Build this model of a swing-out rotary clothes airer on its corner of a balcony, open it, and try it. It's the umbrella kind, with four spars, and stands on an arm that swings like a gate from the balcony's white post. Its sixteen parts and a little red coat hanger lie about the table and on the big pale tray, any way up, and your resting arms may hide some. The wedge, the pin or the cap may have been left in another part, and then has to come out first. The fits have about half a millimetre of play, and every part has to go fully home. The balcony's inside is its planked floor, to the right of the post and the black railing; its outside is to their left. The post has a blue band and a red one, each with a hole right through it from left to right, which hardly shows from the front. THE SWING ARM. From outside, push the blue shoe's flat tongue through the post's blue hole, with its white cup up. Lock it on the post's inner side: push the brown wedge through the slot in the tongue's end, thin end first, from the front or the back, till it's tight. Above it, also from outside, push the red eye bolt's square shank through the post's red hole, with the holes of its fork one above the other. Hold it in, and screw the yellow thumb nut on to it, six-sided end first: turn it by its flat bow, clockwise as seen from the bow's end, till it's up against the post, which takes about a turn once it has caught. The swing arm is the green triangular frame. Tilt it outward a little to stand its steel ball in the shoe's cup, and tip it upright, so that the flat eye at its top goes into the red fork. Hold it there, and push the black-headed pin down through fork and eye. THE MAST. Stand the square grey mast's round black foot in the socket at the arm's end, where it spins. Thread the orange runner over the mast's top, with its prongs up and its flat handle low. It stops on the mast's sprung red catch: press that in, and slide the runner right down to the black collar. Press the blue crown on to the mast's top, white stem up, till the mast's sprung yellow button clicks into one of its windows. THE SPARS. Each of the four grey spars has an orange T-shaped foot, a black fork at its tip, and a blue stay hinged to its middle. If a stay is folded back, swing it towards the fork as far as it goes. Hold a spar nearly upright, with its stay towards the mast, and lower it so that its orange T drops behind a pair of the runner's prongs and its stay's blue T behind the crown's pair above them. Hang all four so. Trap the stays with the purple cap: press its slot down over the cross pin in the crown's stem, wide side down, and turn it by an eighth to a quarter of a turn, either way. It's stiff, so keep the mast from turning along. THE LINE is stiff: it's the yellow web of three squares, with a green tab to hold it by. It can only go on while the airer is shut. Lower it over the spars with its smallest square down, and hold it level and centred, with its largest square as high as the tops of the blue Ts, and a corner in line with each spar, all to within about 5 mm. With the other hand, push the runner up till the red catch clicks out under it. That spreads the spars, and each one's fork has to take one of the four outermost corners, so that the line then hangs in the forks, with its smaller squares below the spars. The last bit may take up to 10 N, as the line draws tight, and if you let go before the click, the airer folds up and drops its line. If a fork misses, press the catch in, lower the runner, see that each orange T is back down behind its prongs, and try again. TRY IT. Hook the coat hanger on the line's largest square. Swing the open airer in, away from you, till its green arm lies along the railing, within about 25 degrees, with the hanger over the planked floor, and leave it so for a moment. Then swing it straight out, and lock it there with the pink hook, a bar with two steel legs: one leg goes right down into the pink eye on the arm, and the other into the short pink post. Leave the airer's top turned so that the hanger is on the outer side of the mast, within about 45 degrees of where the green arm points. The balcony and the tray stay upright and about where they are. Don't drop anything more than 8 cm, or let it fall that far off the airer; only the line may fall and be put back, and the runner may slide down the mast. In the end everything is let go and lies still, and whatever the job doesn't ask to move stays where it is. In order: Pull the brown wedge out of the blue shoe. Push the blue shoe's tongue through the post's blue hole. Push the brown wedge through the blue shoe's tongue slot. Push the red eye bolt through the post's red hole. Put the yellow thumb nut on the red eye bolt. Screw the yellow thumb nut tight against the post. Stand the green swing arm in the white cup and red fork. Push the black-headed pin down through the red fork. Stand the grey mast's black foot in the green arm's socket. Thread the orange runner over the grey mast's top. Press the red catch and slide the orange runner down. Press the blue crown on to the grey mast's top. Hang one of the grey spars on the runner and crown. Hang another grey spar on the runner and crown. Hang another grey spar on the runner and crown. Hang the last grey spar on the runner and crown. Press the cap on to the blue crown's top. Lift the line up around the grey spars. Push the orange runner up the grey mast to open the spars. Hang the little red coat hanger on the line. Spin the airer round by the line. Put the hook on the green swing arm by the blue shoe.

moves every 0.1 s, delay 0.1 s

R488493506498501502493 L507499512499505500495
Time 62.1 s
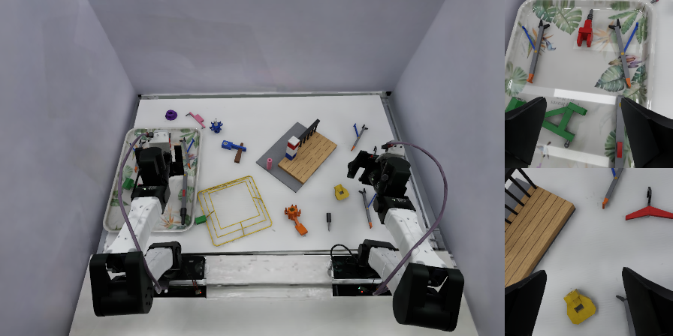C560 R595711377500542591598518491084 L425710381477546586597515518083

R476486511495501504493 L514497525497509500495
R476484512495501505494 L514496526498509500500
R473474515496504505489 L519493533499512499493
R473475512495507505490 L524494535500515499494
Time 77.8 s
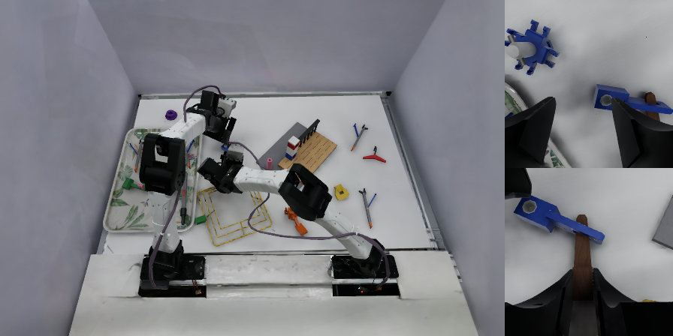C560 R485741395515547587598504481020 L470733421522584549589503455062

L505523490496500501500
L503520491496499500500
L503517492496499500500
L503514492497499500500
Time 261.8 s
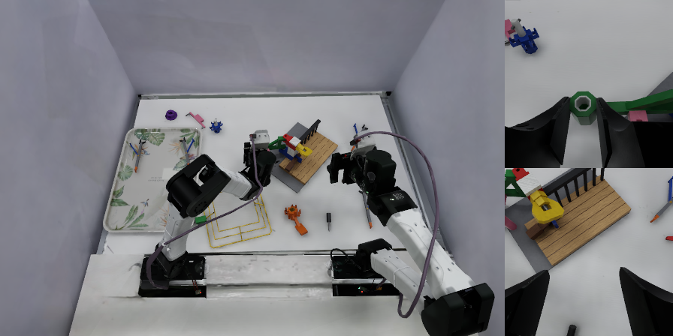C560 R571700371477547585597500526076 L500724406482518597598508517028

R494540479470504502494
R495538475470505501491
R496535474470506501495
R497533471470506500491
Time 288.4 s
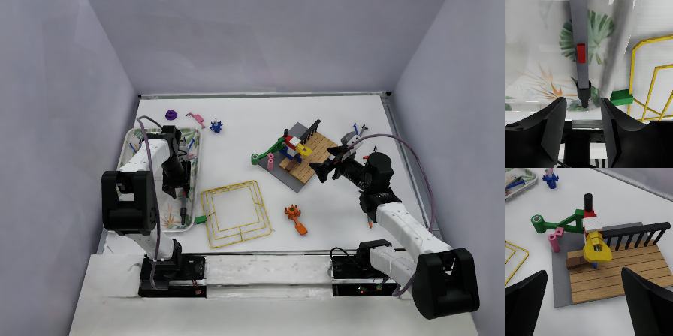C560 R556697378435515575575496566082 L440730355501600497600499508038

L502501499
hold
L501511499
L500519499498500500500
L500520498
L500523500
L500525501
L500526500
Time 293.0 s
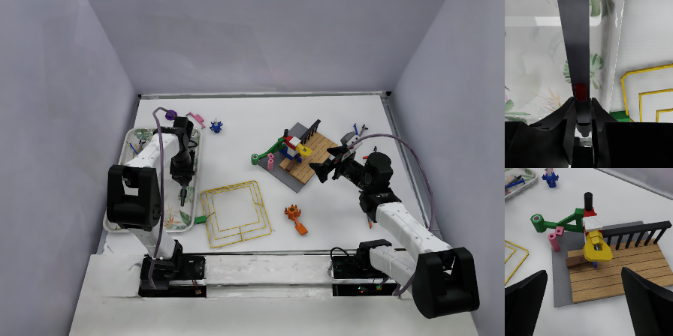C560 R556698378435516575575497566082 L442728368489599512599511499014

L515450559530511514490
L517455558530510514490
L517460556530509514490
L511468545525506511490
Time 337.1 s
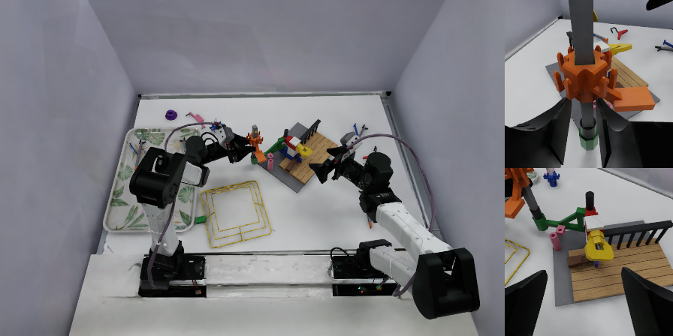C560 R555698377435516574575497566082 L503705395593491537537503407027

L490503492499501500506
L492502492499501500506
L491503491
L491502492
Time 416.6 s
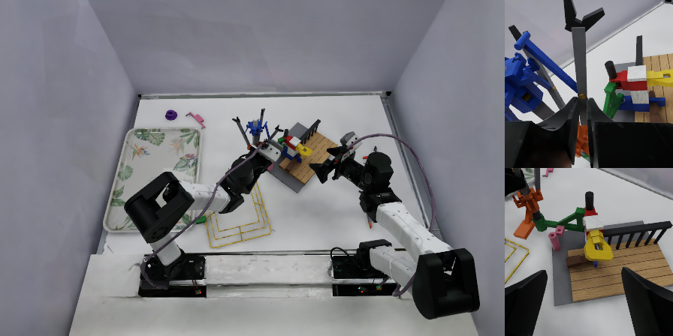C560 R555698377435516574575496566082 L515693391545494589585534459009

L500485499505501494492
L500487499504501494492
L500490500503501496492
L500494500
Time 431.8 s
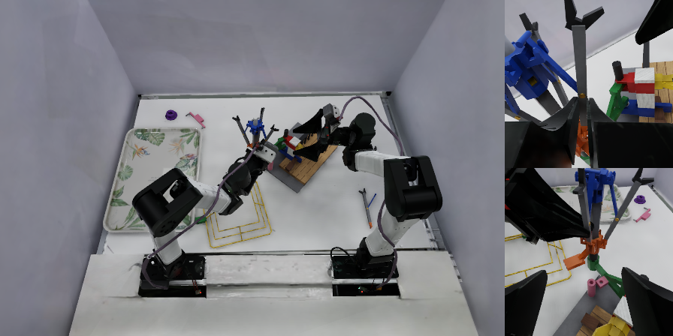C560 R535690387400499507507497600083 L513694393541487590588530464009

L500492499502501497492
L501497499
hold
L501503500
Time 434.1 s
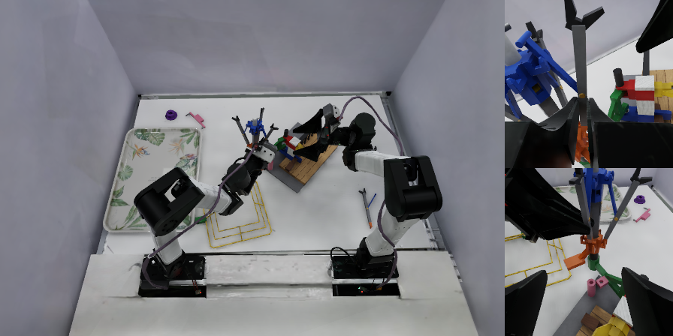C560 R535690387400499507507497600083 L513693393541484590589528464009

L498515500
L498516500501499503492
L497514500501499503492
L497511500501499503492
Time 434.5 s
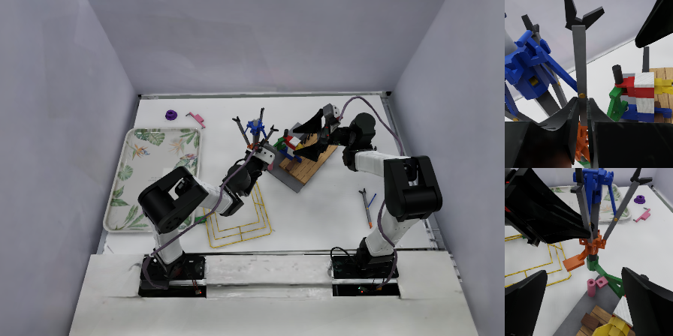C560 R535690387400499507507497600083 L513695393541483590589529464009

L498510499
L498510499
L498510499
L498511500
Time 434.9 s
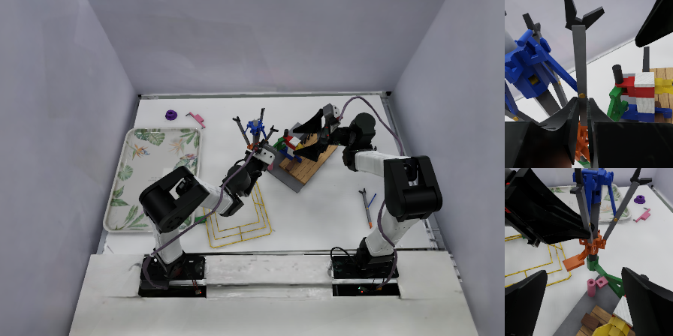C560 R535690387400499507507497600083 L513695393541483589589529464009

L499510500
L499509500
L499509500498500503492
L499509500497500503492
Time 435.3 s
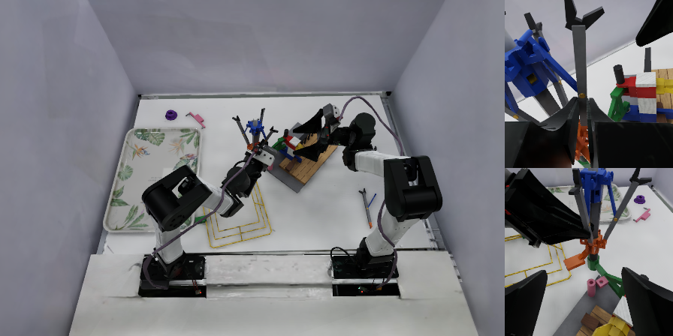C560 R535690387400499507507497600083 L513695393541481589589530465009

L500509500497500502492
L500509500497500502492
L500509500497500502492
L499508500497500502492
L500508500498500502492
L500508500498500502492
L500508500498500502492
L500508500498500502492
L500508500498499502492
L500508500498500502492
L499508500498499502492
L499507501498499502492
L500507500
L499506500
L499506500
L499506500
L499505500
L500505500
L499505500
L499505501
L499505501
L500505500
L500505500
L500505500
L498497500499500498492
L498488500499500495492
L498486500499500495492
L498484499499500495492
L501482498501500497492
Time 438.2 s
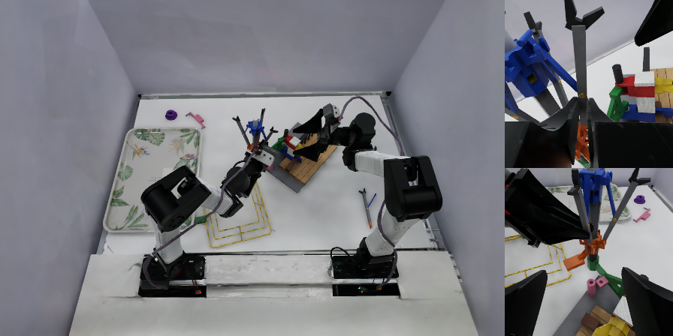C560 R535690387400499507507497600083 L513695392542482589589529464009

L502481497502500500492
L502481498
L500481500503500499492
L500481500504500498492
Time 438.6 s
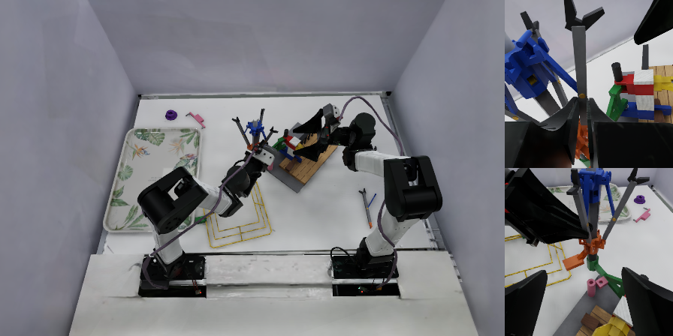C560 R535690387400499507507497600083 L513695392542484589588529464009

L500481500504499498492
L500481500504499498492
L500480500504499498492
L500481500504499497492
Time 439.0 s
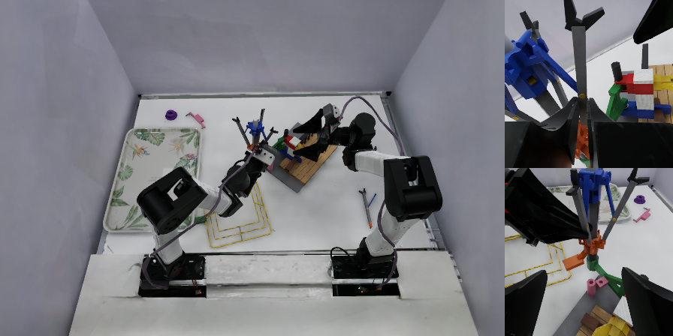C560 R535690387400499507507497600083 L513695392542485589588530463009

L500481501504499497492
L500483501504499496492
L500483501504499496492
L499483501504499496492
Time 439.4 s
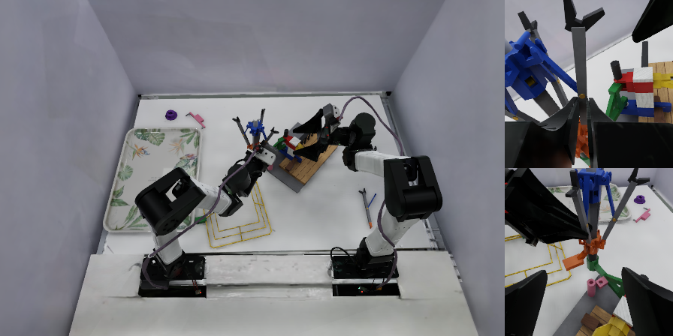C560 R535690387400499507507497600083 L513695392543486589588531463009

L499483500504500496492
L499484500504500496492
L499484500504500496492
L499484500505500495492
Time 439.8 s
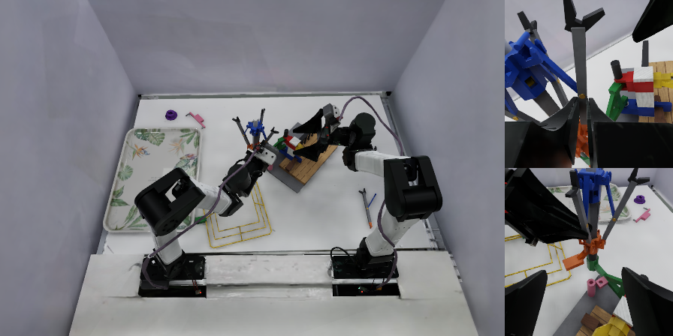C560 R535690387400499507507497600083 L513695392542487590588531463008

L500484500505500496492
L500485500504500496492
L500485500504500496492
L500485500504500496492
L500485500504500496492
L500486500504500496492
L500487500504500496492
L501489500503501496492
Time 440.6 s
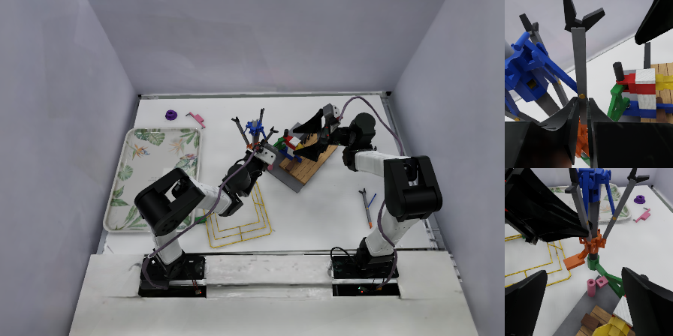C560 R535690387400499507507497600083 L512693392541484590589531466009

L503502499
L505515500496503502492
L505519500495502504492
L505519500495502504492
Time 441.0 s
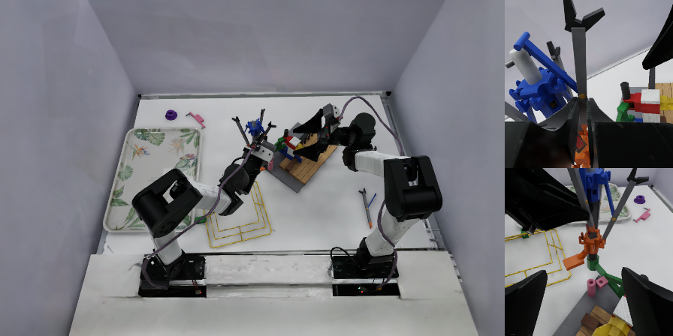C560 R535690387400499507507497600083 L512686392538477589591528468009

L504511497494503504492
L503502494494503505492
L502504495494503505492
L500501496496502503492
L501506497497502502492
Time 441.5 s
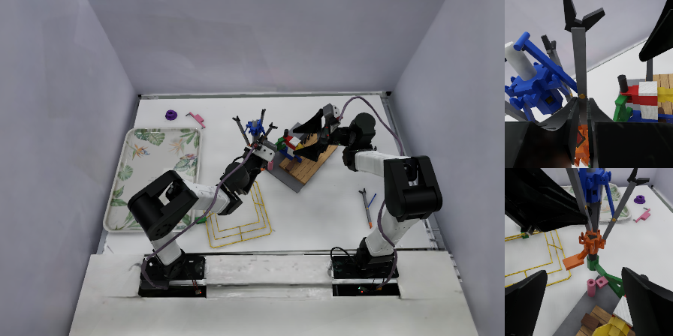C560 R535690387400499507507497600083 L512688392541482590589530466009

L502512499496501503492
L501513499497501502492
L500515500
L500513500
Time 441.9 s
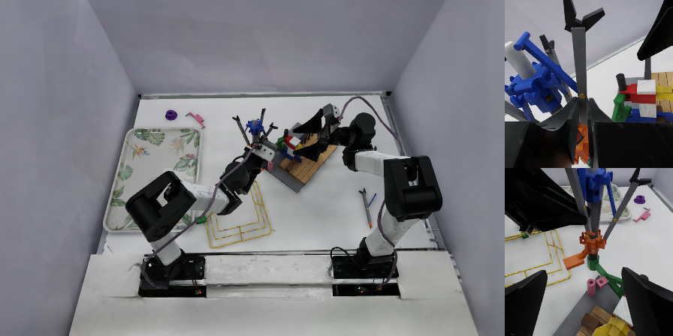C560 R535690387400499507507497600083 L512688392542483589588531465009

L500513500
L500510499
L499509499
L499509499
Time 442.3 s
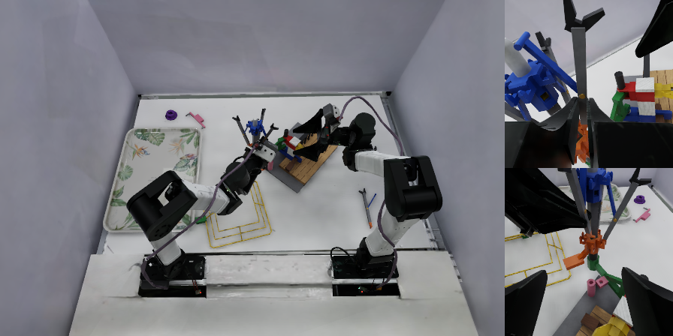C560 R535690387400499507507497600083 L513689392542484589588531464009

L499509499
L499508499
L499505499
hold
hold
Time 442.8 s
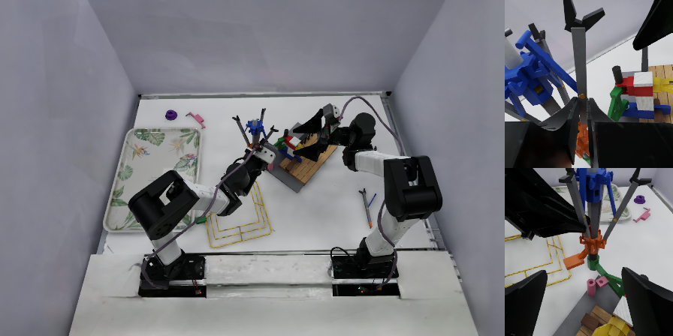C560 R535690387400499507507497600083 L513692391543486589587531463009

hold
hold
hold
hold
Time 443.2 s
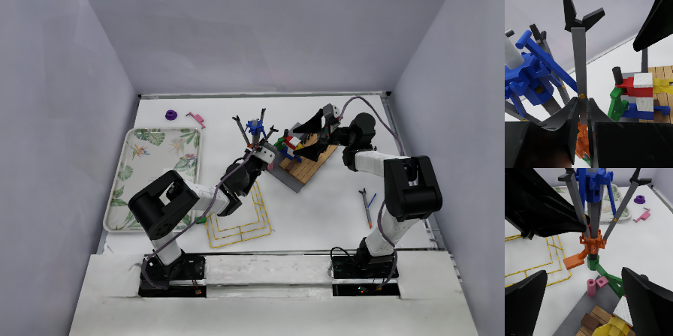C560 R535690387400499507507497600083 L513691391543485589588531463009

L501499501500501500492
L501497502499502500492
L501497502
L501497502
L501497502
L501497501
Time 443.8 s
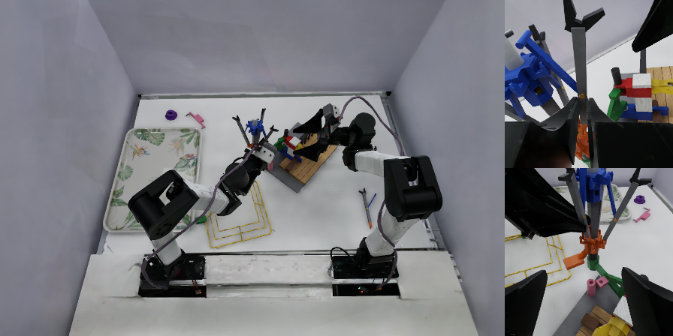C560 R535690387400499507507497600083 L513691391544485589587530462009

L500497501
L500497501
L500496501
L500494501
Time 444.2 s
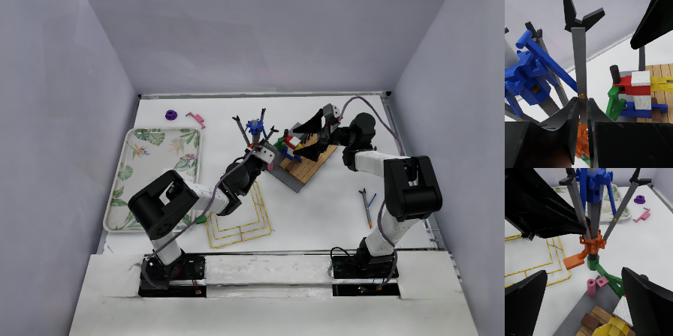C560 R535690387400499507507497600083 L513693391545487588587531461009

L500492501
L500491501
L500492501
L500495501
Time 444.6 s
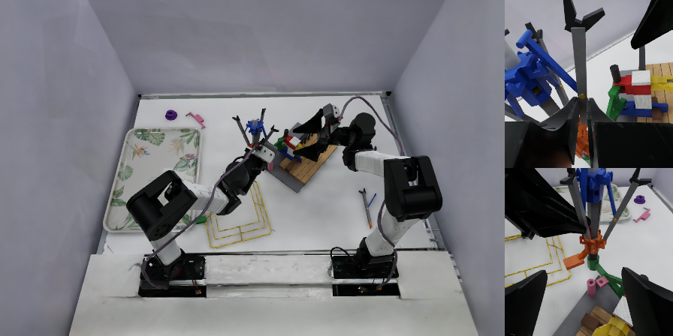C560 R535690387400499507507497600083 L513692391545487588587531461009

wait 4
L500502500
L500505501
L500507500499500500492
L500509499498501501492
L500511499
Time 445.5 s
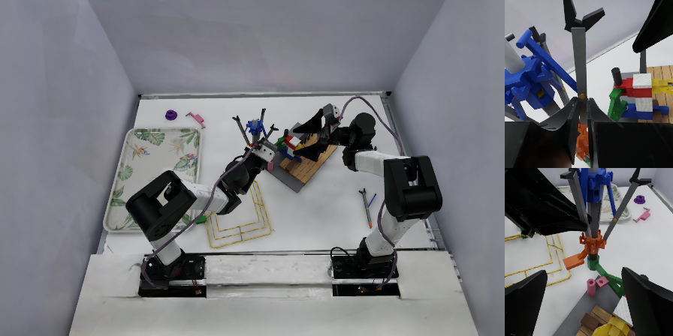C560 R535690387400499507507497600083 L513691392545487589587530461009

L500513500
L500516500
L500518500
L501520500500500501492
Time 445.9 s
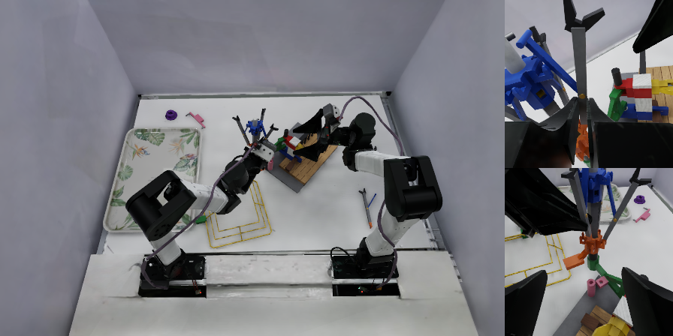C560 R535690387400499507507497600083 L513691392545486588587530461009

L501522500
L500519499
L499515498
L498512498
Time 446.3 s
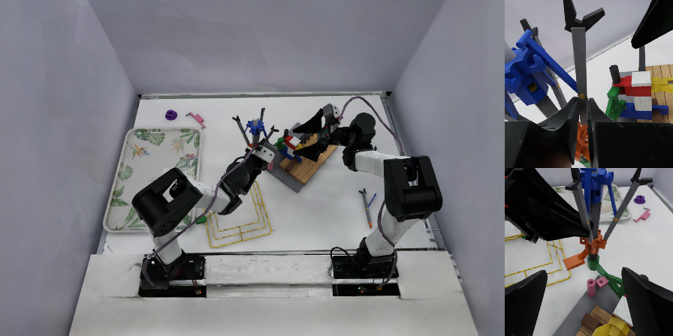C560 R535690387400499507507497600083 L514693393545486588587530461009

L498513498
L498514498
L498515498
L498514498
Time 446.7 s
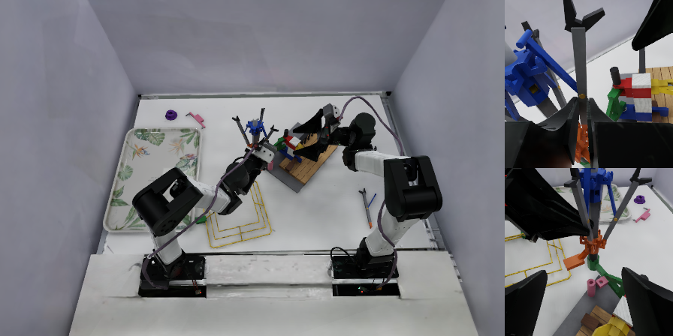C560 R535690387400499507507497600083 L514693392545485588587529461009

L499511498
L499507499
L500506500
L500506500
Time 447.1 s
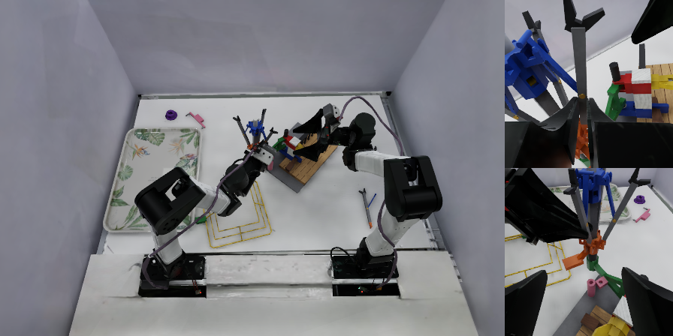C560 R535690387400499507507497600083 L513695392545485588587529461009

L500506500
L500506500
L500506500
L500506500
L500506500
L500505500
L500505500
L500505500
L499499500499500499492
L499493500499500496492
L498491500499500496492
L498489500499500495492
L499487499499501497492
L501485498
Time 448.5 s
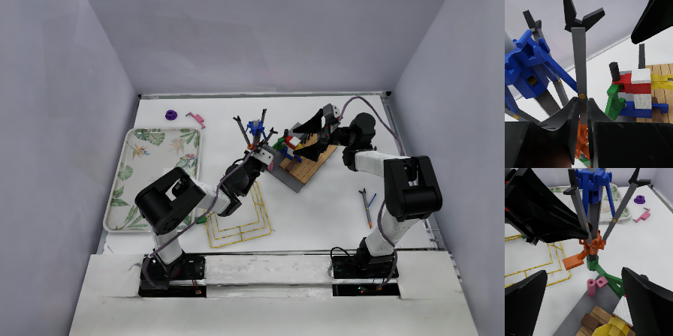C560 R535690387400499507507497600083 L513695392545485588587529461009

L501483498501500499492
L502481499502500500492
L501481500
L500481501503499499492
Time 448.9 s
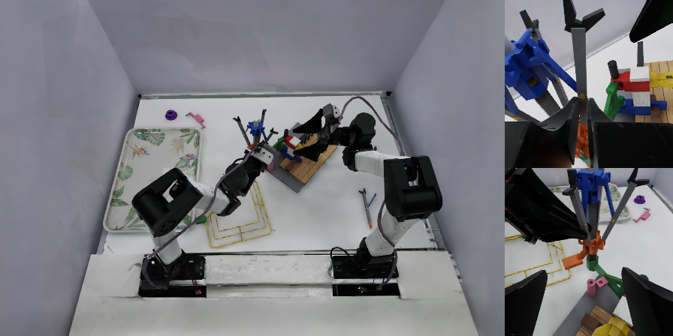C560 R535690387400499507507497600083 L513695392546487588586530459009

L499481501503499498492
L499481501503499498492
L499481501503499498492
L499481501503499498492
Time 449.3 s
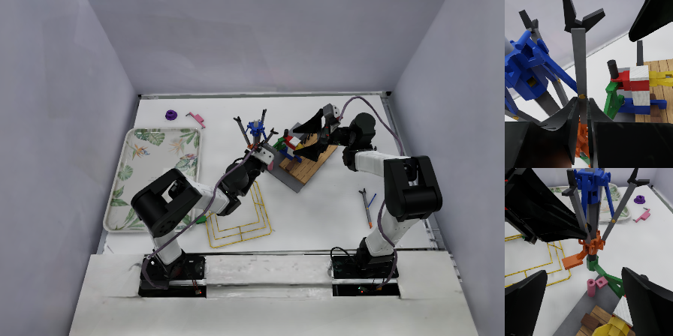C560 R535690387400499507507497600083 L513695392546488588586530459009

L499482501503499497492
L499482501504498497492
L499482501504499496492
L501483501504499495492
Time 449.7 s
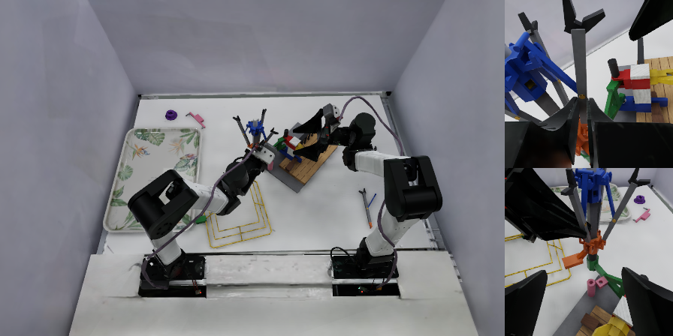C560 R535690387400499507507497600083 L513694392546489588586532459009

L501486500503500495492
L501490500503500496492
L501493499502501497492
L501494499502501497492
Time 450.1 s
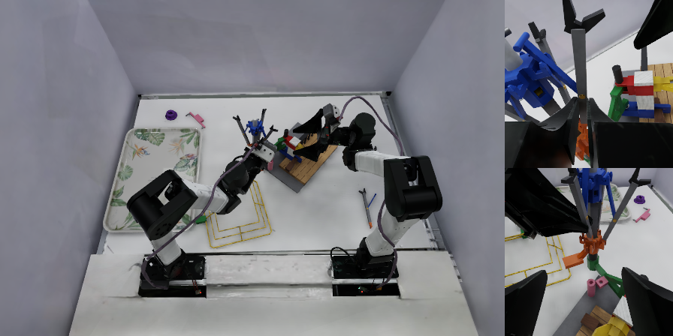C560 R535690387400499507507497600083 L513692392544487589587531461009

L501497499
L501498499
hold
L502503499
